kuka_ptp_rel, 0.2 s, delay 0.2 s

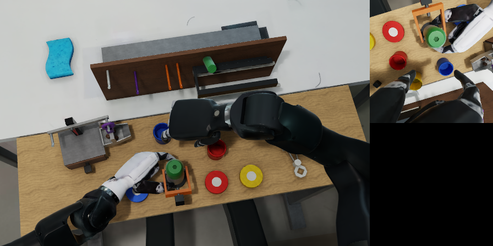R joints -65 -24 38 -3 -19 -9 59, 408 34 184, -2 12 -99, 23 97 11, 56, tips 6 87 175, 8 160 188, -6 95 121, -25 98 124, -43 98 120. L joints -43 51 -70 -19 -21 19 13, 369 64 49, -30 -79 -53, 93 -36 2, 44, tips 4 110 164, 5 176 168, 14 112 108, 34 115 106, 51 120 104. Camera 182 60 1021, 31 -4 -95, -13 -99 0

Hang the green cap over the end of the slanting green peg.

R: PTP_REL {A1 -0.72, A2 0.55, A3 1.40, A4 1.76, A5 1.77, A6 -1.53, A7 0.22}
R: GRIP(62.1)
L: GRIP(0.0)
